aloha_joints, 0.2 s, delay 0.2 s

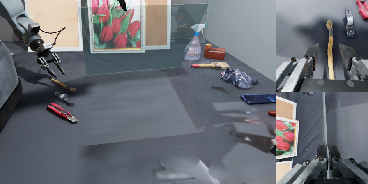R joints -3 82 -54 93 130 0 60, 445 240 337, 35 48 -80, 5 -87 -50, 3. L joints 100 -39 -8 -65 -23 -42 26, 151 337 53, 53 -61 -59, -76 -65 0, 39. Camera 352 -604 460, 14 86 -49, 99 -16 0
[1.742, -0.678, -0.144, -1.143, -0.407, -0.734, 0.454, 0.39, -0.045, 1.432, -0.948, 1.625, 2.264, -0.005, 1.055, 0.03]

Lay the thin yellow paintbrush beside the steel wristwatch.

[1.989, -0.570, -0.331, -1.347, -0.461, -0.702, 0.448, 0.47, -0.126, 1.260, -0.947, 1.692, 2.229, -0.032, 0.857, 0.00]
